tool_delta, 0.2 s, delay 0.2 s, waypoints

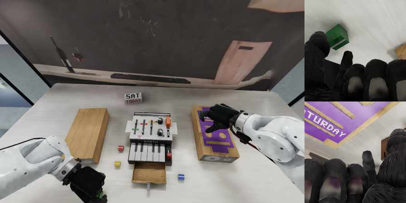R 226 464 286, -41 91 -3, 8 0 -100, 37, tips -10 -117 186, -13 -171 185, -4 -125 121, 9 -128 111, 20 -126 100. L -209 588 61, -5 93 -37, 99 -1 -15, 36, tips -2 117 188, -5 170 186, 1 124 124, 13 124 111, 23 124 101. Camera 613, -1 74 67, 100 1 0

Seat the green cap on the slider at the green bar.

R500500500500500500498t499501500i499499500 L502501516500500499464t509509495i505491495
